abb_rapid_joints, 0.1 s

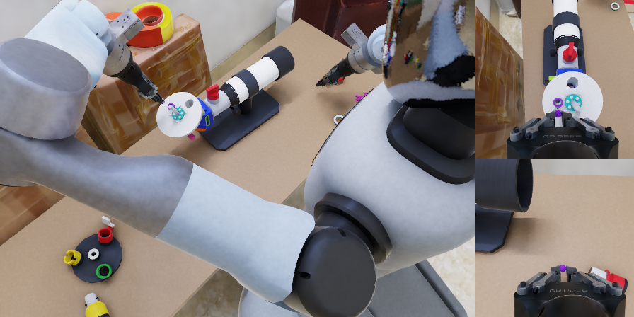R joints -134 8 66 118 91 -22 24, 370 -410 507, 50 2 -86, 3 -100 0, 11. L joints 118 67 -70 -78 -70 14 54, 542 59 694, -3 -36 -93, -100 10 -1, 11. Camera -15 357 1415, 36 -37 -86, -72 -70 0
T_ROB_R: MoveAbsJ [-133.6,7.9,66.1,118.1,91.5,-22.1,23.8], vmax, fine, tool0;
T_ROB_R: g_MoveTo 10.8;
T_ROB_L: MoveAbsJ [118.3,66.8,-70.2,-78.2,-70.5,14.0,54.0], vmax, fine, tool0;
T_ROB_L: g_MoveTo 11.3;

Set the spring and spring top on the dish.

T_ROB_R: g_MoveTo 0.0;
T_ROB_L: MoveAbsJ [118.9,67.3,-70.4,-78.1,-70.6,14.0,53.5], vmax, fine, tool0;
T_ROB_L: g_MoveTo 0.0;
